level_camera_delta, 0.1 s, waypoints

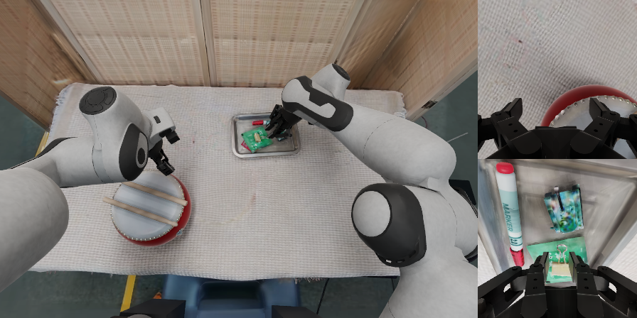R 132 842 461, -49 86 -10, 21 0 -98, 26. L -212 714 297, 11 99 7, 51 0 -86, 85. Camera 889, 1 92 38, 100 -2 0

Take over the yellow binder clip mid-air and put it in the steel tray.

R500500499500500500501 L500500500500500500501
